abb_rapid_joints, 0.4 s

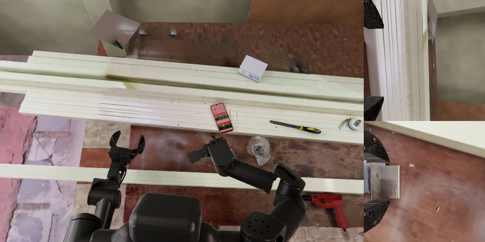R joints -43 -43 80 -104 40 45 76, 382 -209 23, 5 -14 -99, 94 33 0, 60. L joints 20 12 -3 -108 9 8 -4, 472 210 130, 95 -19 -26, -19 -98 1, 105. Camera 68 -34 1298, 37 0 -93, 1 -100 0
T_ROB_R: MoveAbsJ [-42.6,-42.8,79.5,-103.7,39.5,45.1,76.0], vmax, fine, tool0;
T_ROB_R: g_MoveTo 60.4;
T_ROB_L: MoveAbsJ [19.8,12.4,-3.0,-108.3,9.2,7.8,-4.3], vmax, fine, tool0;
T_ROB_L: g_MoveTo 105.2;

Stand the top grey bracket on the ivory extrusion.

T_ROB_R: MoveAbsJ [-43.0,-43.1,79.4,-104.5,39.8,45.4,77.0], vmax, fine, tool0;
T_ROB_R: g_MoveTo 16.1;
